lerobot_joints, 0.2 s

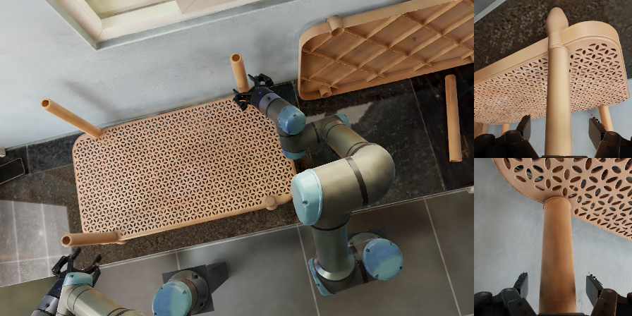R joints 95 -59 118 -202 -71 -15, 660 -35 254, 72 41 -56, -50 87 -1, 70. L joints 158 -96 138 -121 -145 105, 198 580 289, 72 -40 -57, 50 87 3, 69. Camera 140 -49 1546, 20 7 -98, -21 -97 -11
{"right_j1.pos": 95.4, "right_j2.pos": -59.3, "right_j3.pos": 117.6, "right_j4.pos": -202.0, "right_j5.pos": -70.8, "right_j6.pos": -14.5, "right_grip.pos": 79, "left_j1.pos": 158.0, "left_j2.pos": -96.3, "left_j3.pos": 137.6, "left_j4.pos": -121.1, "left_j5.pos": -145.4, "left_j6.pos": 105.1, "left_grip.pos": 79}

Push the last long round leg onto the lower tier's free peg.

{"right_j1.pos": 95.3, "right_j2.pos": -59.4, "right_j3.pos": 117.8, "right_j4.pos": -202.4, "right_j5.pos": -70.9, "right_j6.pos": -14.7, "right_grip.pos": 80, "left_j1.pos": 158.0, "left_j2.pos": -96.3, "left_j3.pos": 137.6, "left_j4.pos": -121.1, "left_j5.pos": -145.4, "left_j6.pos": 105.1, "left_grip.pos": 79}
